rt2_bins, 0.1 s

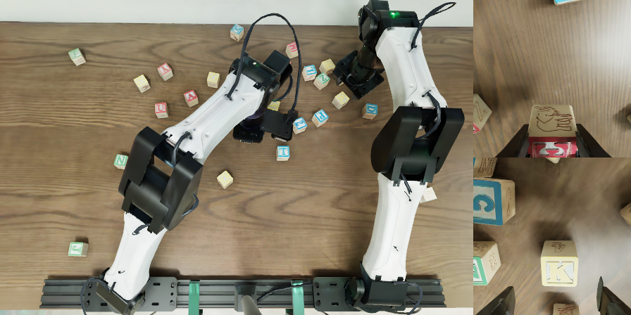R 499 -273 69, 4 -1 -100, -81 -59 -3, 53. L 367 -11 79, 2 -1 -100, -99 17 -2, 29. Camera 62 34 787, 32 -2 -95, 0 -100 2

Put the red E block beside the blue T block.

0 128 128 128 128 128 128 119 125 123 127 128 128 130 207
